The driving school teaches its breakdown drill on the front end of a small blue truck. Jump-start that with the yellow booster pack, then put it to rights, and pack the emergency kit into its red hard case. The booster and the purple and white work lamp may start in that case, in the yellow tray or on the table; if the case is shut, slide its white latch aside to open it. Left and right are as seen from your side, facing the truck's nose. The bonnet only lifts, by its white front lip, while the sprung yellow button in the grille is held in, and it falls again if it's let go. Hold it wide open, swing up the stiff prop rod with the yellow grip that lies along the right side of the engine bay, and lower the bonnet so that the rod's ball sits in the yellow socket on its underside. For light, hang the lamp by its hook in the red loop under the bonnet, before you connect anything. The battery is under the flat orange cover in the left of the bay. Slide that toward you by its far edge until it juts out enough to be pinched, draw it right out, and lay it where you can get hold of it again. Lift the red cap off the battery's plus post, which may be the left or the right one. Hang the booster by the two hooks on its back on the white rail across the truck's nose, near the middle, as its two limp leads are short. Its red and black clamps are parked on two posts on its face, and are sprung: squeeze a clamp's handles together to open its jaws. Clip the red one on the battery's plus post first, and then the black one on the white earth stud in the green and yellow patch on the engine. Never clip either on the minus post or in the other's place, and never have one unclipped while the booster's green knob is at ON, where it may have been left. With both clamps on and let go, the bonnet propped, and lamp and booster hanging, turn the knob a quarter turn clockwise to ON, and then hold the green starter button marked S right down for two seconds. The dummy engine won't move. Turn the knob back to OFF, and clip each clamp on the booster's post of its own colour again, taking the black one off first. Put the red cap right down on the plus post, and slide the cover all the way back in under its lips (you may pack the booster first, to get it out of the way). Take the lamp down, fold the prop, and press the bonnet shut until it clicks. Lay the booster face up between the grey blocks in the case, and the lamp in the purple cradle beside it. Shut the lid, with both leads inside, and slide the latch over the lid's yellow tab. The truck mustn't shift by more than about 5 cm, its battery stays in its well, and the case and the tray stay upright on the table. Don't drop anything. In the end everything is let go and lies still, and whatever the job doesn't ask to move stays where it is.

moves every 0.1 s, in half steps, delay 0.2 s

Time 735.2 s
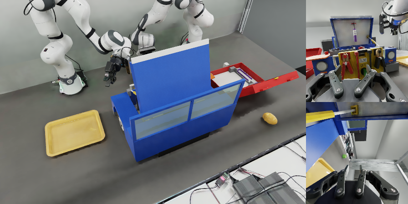C545 R435683467475512404497401488039e360599548 L502728551527497404404506473085e540623618

R507472480488500503500 L539560509502480500500
R509474483490500503500 L537554514504480498500
R509474487490498503500 L537552516504482498500
R509474489490498501500 L537552516504482498500e486542473
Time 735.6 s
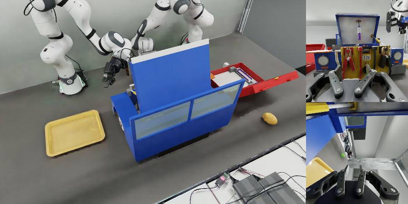C545 R434682465472510404498401490039e362599548 L506733549532495405405500468085e537629614

R509474489490498501500 L539552515506482498500e504556440
R509474489490498501500 L539556515506482498500e522572410
R509480491492498501500 L533558514508484499500
R506488496 L525560510508488497500
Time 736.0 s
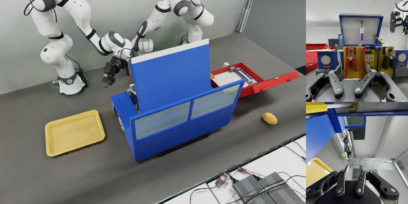C545 R434681464472509404498400492039e362599548 L508733549536494407407498464085e538631611

R504494500 L517558513508490497500
L509552517508494495500
L503546520508496495500
L503544520508496495500
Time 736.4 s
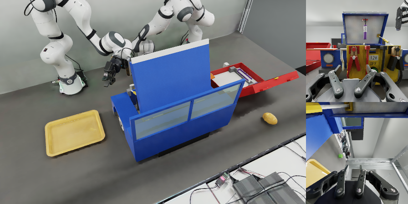C545 R435679463473506404499400494039e362599547 L512734548540494408408497461085e542635603

L505538516508496495500
L507530512506496496500
L506518506504496496500
L504508502
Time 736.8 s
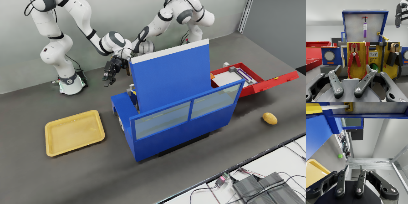C545 R435679463473506404499400494039e362599547 L511738550540496408408498460085e541638601

hold
L502494500
L502492500
L502494500
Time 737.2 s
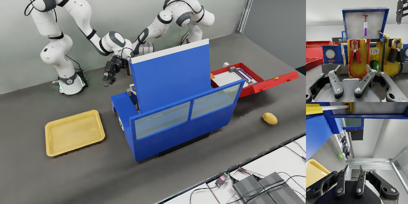C545 R435678463473506404499400494039e362599547 L512741550541496409409499459085e540641600

L502494502
L502494502
L502494502
L502494502
L504494500
L504494500
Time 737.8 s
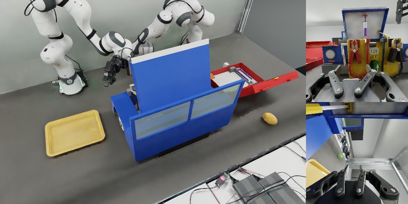C545 R435678463473506404499400494039e362599547 L512741550541496409409500459085e540641600

L502494500
L502494500
L500494500
L500496500
hold
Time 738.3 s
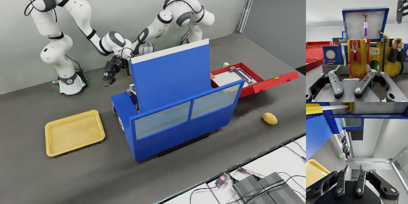C545 R435678463473506404499400494039e362599547 L512740550542496409409500458085e541641600

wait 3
L505496488
L508490473
L508490471498500500500
L510490465e525498482
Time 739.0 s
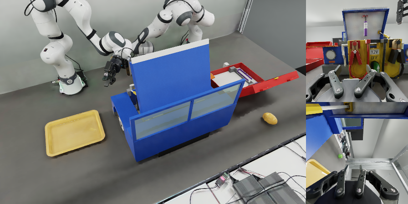C545 R435678463473506404499400495039e362599547 L512740550542496409409500458085e541640600

L510494463e526504476
L504500470
L502502472500506500500
L498502476498508500500
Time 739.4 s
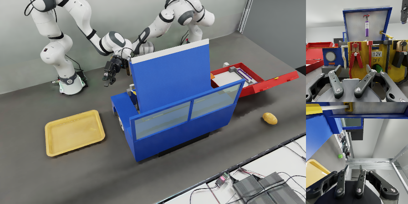C545 R435678463473506404499400495039e362599547 L515738547544496410410500456085e543639599

L494504476498508500500e524516472
L492504476498508500500e528518468
L496504474500506500500
L500506474
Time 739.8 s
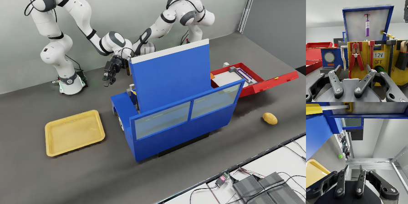C545 R435678463473506404499400495039e362599547 L516737544544496410410500456085e546639597

L499508480
L493510486498506500500e520530469
L487512491498506500500e514530473
L488512495498506500500
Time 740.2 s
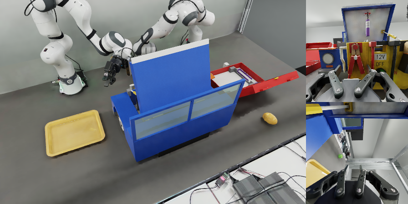C545 R435678463473506404499400495039e362599547 L517737541544497410410501456085e549638596

L490516495
L490518495
L494518496
L498516498
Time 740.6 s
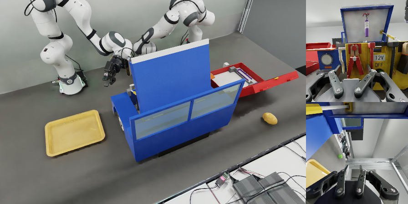C545 R435678463473506404499400495039e362599547 L517736541542496409409501458085e550639594

L498510498
L498502496
L496498494
L496496494
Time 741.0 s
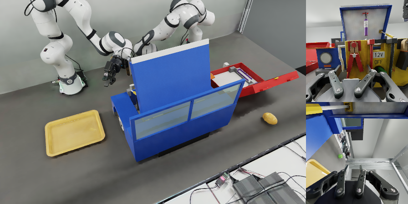C545 R435679463473506404499400495039e362599547 L517738541541496409409501459085e551642592

L496496496
hold
hold
hold
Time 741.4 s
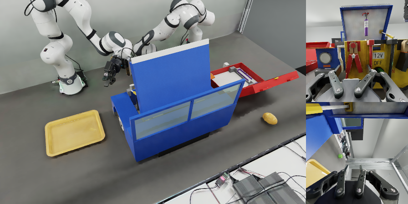C545 R435679463473506404499400495039e362599547 L516738540542496409409500458085e551642592

hold
L500500502500500500460
L500500502500500500460
L500500502500500500460
L500500502500500500460
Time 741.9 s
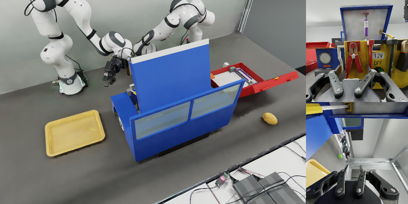C545 R435679463473506404499400495039e362599547 L516738540542496409409500458077e551642592

L500500502500500500460
L500500502500500500460
L500500502500500500465
L502500502500500500470
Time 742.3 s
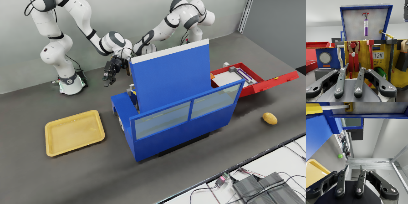C545 R435679463473506404499400495039e362599547 L516738540541496409409500459033e551642592

L502500502500500500470
L502500502500500500470
L502500502
L502500502
L502498500
L502498500
L502510502
L502522504
L500526504
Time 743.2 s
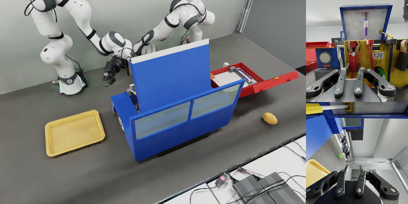C545 R435679463473506404499400494039e362599547 L516738540541496409409500459031e550642592

L500528504e504544476
L498520502e508540475
L496512498
L496508494
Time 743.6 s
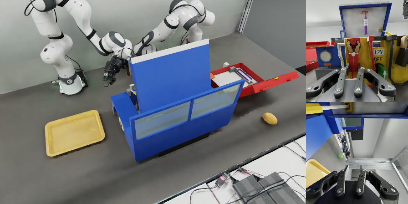C545 R435679463473506404499400494039e362599547 L516741541541496409409502459031e550644592

L495502490
R501490518498496494540 L488500507496498504490
R502482536493492488540 L482498523
R502468562489486483540 L476500536
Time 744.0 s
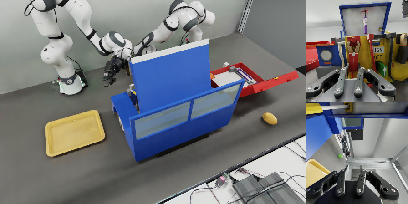C545 R435679463473506404498400495040e362599548 L516742542541496409409503459031e549646591

R499456580485484479532 L477502542e503546480
R496452582482484477520 L479502540498500502490e505548478
R496452584482482475509 L476490532496508496490
R498454584482480473500 L473478522495516490490
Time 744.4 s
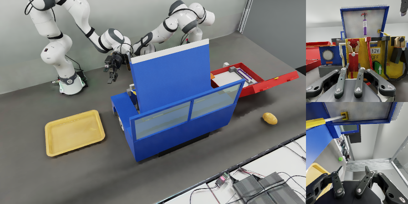C545 R437676472480503402489401499080e358599550 L513741547541495409409502459031e549648590

R497462570484482477500 L479472513495518488490
R501464574484482473500 L473450512493526482490e520484497
R503466578482480471500 L465432512490534477490e522464503
R504472564486484475500 L471436512493530478490
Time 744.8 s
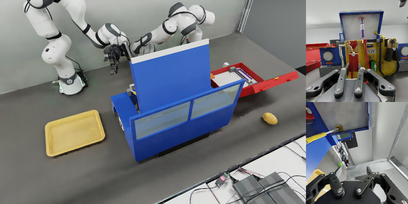C545 R438670484490497401476403505084e351598554 L509740550536492407407504464031e548651589

R509478570484482473500 L473426510493534478490
R513480575484480469500 L470410504490538475490
R512484557486484477500 L476416500491534479490
R516490565486482475500 L472408498492538474490
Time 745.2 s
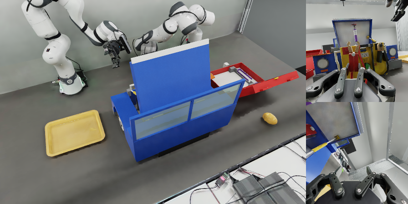C545 R440667495499491400461408509084e348598556 L504734552522487403404512476031e549649589

R523494571486480471500 L468400494494542470490e550370557
R520498555488484477500 L476416494494536476490e546388551
R526508560488482477500 L479408491494536474490
R532516564488482475500 L475402492496538472490
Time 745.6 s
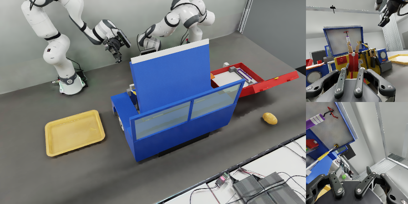C545 R442665505507485401447416509084e348598557 L498725552506483402403521491031e553638593

R532518556491484479500 L476410496496534474490
R540526559488482477500 L477398490498532474490
R546530561490480475500 L479392485500532472490
R548528557490482477500 L481396483500530474490
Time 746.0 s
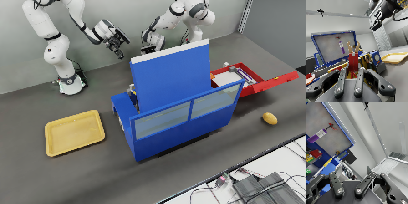C545 R443665513514480403435424507084e350599558 L494716549490484402405531505031e560624601

R556534560490480477500 L488392473504524474490
R562538562490478475500 L496392466508518473490
R560540558490478477500 L502400468508512475490
R564552562492476474500 L515404459513498481490
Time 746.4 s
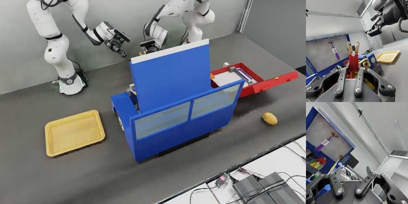C545 R446669521520474405425434502084e358599560 L489705545476493403410539519031e569609617

R567562566494474470500 L521406452519488487490
R560556556494478476500 L515420459516486493490
R560568554496476476500 L515428459516482497490
R562576554498474476500 L523444456520478501490
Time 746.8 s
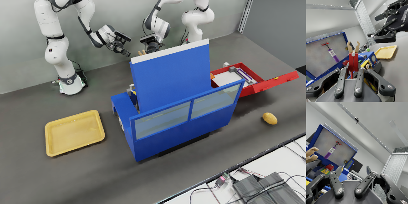C545 R451674529527469409416445494084e370602561 L490697539476507403414545525031e571599641

R557570548499478478500 L525460458520478503490
R557578544501478478500 L525464456520476505490
R559586542505476478500 L527466458522474507490
R557588538505476478500 L526468464521476509490
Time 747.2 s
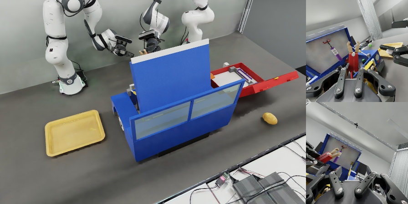C545 R456683535533466412412456484084e382607563 L493693534485518403412543521031e570598650

R554596530507478480500e605576507 L522470466521476509490
R552602527509478481500e601578505 L524472468521476511490
R552608523513478481500 L524474470521476511490
R547614513517482483500 L524478470521476513490
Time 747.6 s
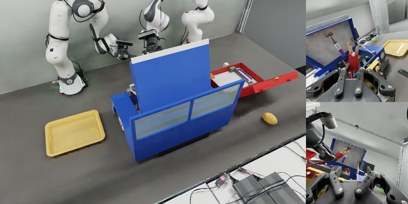C545 R462694540540466415410467471084e393614565 L497692529498530405409538514031e570598649

R542614503519484485500 L524480468521476513490
R542616497521486487500 L522484470521478513490
R536590496517490491500 L512486475517484511490
R531590486522494493500 L512490475517484511490
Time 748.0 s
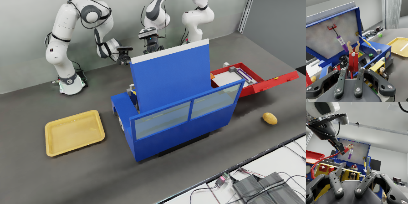C545 R466708542546469417411478459084e402622566 L502692526509541409406533506031e571598649

R529596478528496494500 L514496475521482513490
R528600472530496494500 L516498473523480514490
R523604460534502496500 L520502469525476516490
R517606453538508497500e571578339 L524504464529474520490
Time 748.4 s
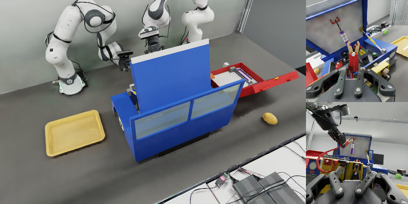C545 R468719541548477415412487454084e408627564 L505692525515549414404529499031e571598648

R513594455534510500500 L518504469525478516490
R507584451532514500500 L524506466525476518490
R501576456530514498500e538580357 L526510468529472520490
R503554480520510497500e529570396 L532512470534468522490
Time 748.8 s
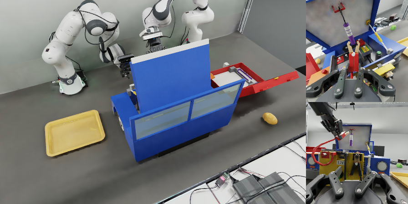C545 R469730535546490412411494454084e413632551 L510693522521561423403522491031e573598645

R504536498512506497500 L534512468534466524490
R504526506508502497500 L534514468534466526490
R509520509 L534518470536466526490
R511514509e515548455 L534518472536468528490
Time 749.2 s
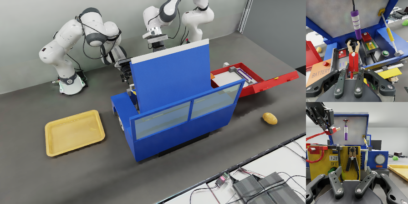C545 R468736530541498409409498459084e416638536 L516696520526574438404515477031e574599640

R511512507e516554447 L534518474536468528490
R506518500 L534518476536468530490
R502522494502504504500 L534518476534468530490
R502514494e509544455 L533520478534468532490
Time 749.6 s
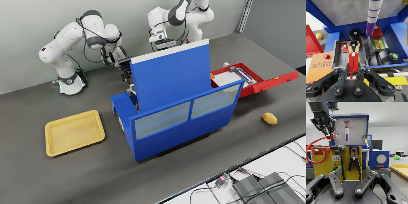C545 R469736532543498410410501457084e417641533 L523700518526587457408509463031e577600633

R504500502e505538462 L531518480532472530490
R502494506 L519512483526480524490
R500496504 L515508485521482521490
R500494504e500524472 L509504487519484519490
